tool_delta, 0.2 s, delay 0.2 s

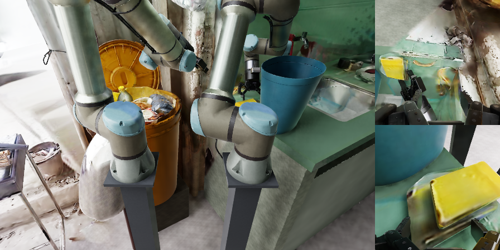R 340 565 1040, -1 79 -61, -100 0 2, 87. L 67 375 1031, 58 71 40, -56 0 83, 61. Camera 576, 0 56 83, 100 0 0

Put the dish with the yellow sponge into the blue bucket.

R521525515507504492501 L500500500500500500501
